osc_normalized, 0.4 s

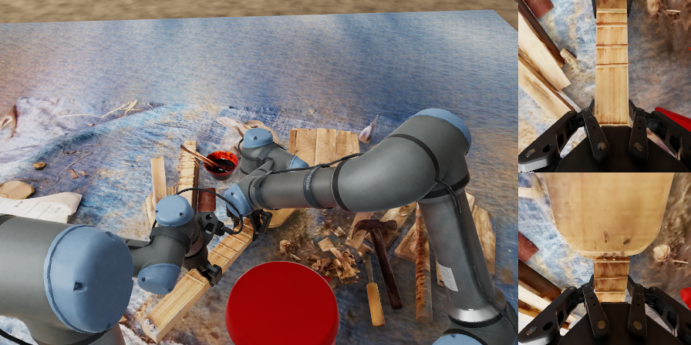R 512 0 39, -18 13 -98, -60 -80 1, 61. L 356 118 57, 17 -12 -98, -59 -81 0, 62. Camera -370 26 1049, 75 -5 -66, -7 -100 0

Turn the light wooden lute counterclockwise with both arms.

[0.002, -0.003, -0.039, -0.002, -0.015, 0.014, 0.52, -0.004, -0.008, -0.045, -0.015, -0.006, 0.004, 0.50]
